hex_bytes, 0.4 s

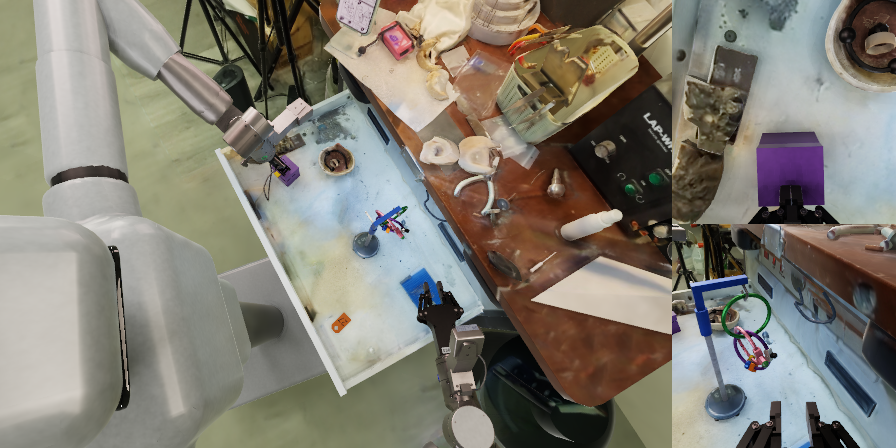R 204 737 50, -8 34 94, 100 0 8, 20. L -147 859 375, 12 98 13, 73 0 -68, 0. Camera 924, 0 97 25, 100 0 0

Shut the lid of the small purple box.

800800800800800800B687E4804824800800800FFF
